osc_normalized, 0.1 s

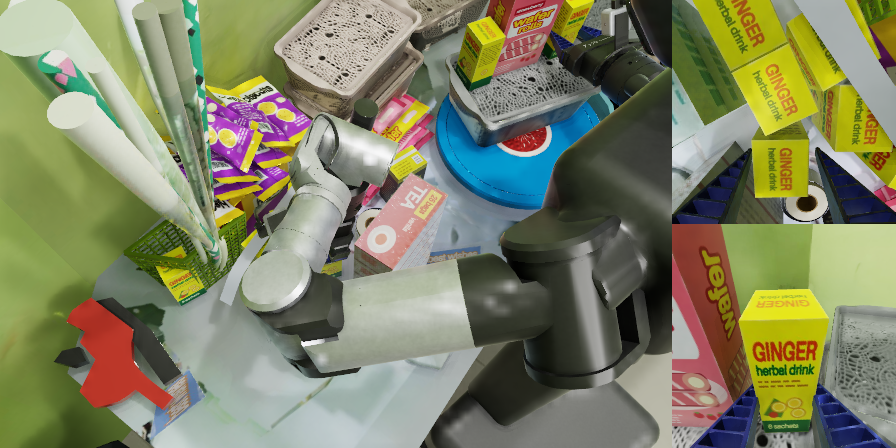R 351 -356 175, 95 -25 -18, -26 -97 0, 46. L 336 261 70, 8 21 -97, 94 -33 0, 64. Camera -19 517 1014, 35 -29 -89, -64 -77 0

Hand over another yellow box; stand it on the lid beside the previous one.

[0.000, 0.000, 0.000, 0.000, 0.000, 0.000, 0.34, -0.007, -0.001, 0.004, 0.000, 0.000, 0.000, 0.32]
